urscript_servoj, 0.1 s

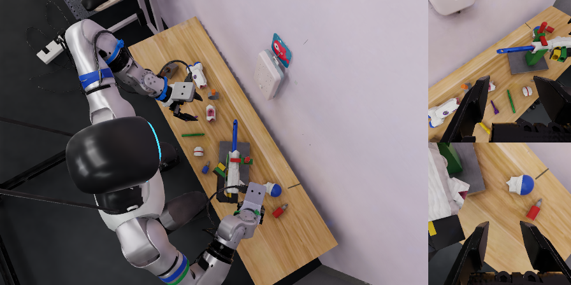R joints -29 -47 32 -16 17 67 29, 284 -129 106, 35 28 -89, 80 -58 13, 43. L joints -39 112 -88 -44 -72 -16 8, 203 182 213, 67 -38 -64, -49 -87 -1, 60. Camera 148 -161 1067, 8 26 -96, 95 -30 0
servoj([-0.5118, -0.8123, 0.5605, -0.2831, 0.2893, 1.1741, 0.5020]) # right
rq_move(119) # right
servoj([-0.6872, 1.9616, -1.5356, -0.7627, -1.2577, -0.2856, 0.1329]) # left
rq_move(63) # left

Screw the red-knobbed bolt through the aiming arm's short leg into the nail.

servoj([-0.2820, -0.6764, 0.2743, -0.0415, 0.3159, 0.8370, 0.3673]) # right
rq_move(122) # right
rq_move(62) # left
